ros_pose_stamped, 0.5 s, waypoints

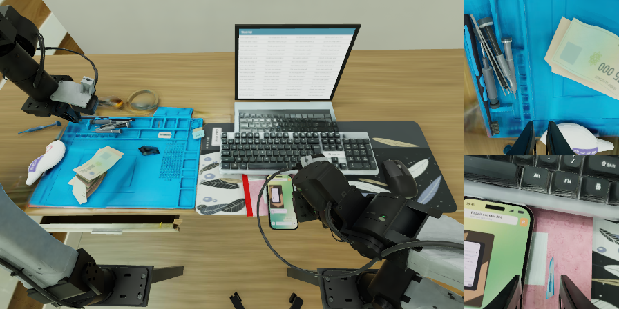R 204 -170 59, 49 6 -87, 18 -98 4, 28. L 372 409 141, -1 0 -100, -100 4 1, 11. Camera 55 0 564, 45 2 -89, 1 -100 -1
right_pose: {position: {x: 0.2035, y: -0.1696, z: 0.0588}, orientation: {x: -0.962, y: -0.091, z: -0.256, w: 0.005}}
right_gripper: {position: 0.0278}
left_pose: {position: {x: 0.3723, y: 0.4087, z: 0.1414}, orientation: {x: 0.693, y: -0.721, z: -0.001, w: 0.003}}
left_gripper: {position: 0.0111}

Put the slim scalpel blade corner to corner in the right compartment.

right_pose: {position: {x: 0.2046, y: -0.1780, z: 0.0417}, orientation: {x: -0.961, y: -0.079, z: -0.263, w: -0.012}}
right_gripper: {position: 0.0274}
left_pose: {position: {x: 0.3728, y: 0.4088, z: 0.1422}, orientation: {x: 0.694, y: -0.720, z: -0.002, w: 0.003}}
left_gripper: {position: 0.0106}
